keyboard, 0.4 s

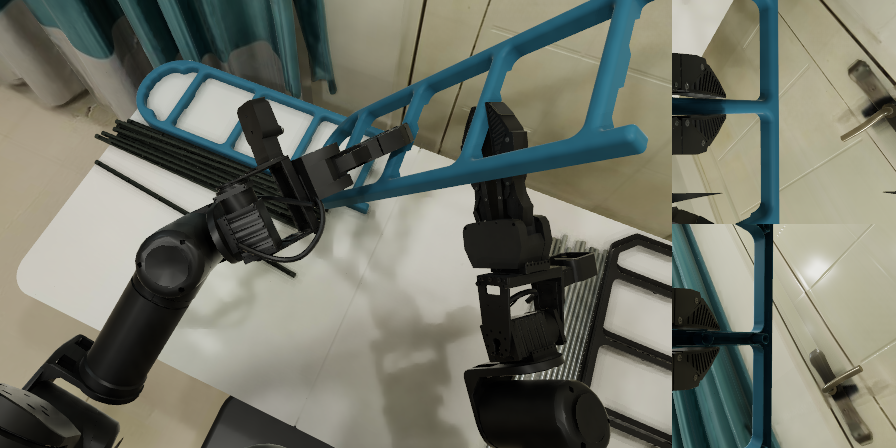R 176 466 330, -14 -39 91, -52 81 27, 16. L 86 571 370, 76 30 57, 52 -81 -27, 16. Camera 888, 0 92 39, 100 0 0

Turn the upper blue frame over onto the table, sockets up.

R> a18 r31 w10 k5 l16 x15 L> d16 r9 s1 k5 q1 l16 x16
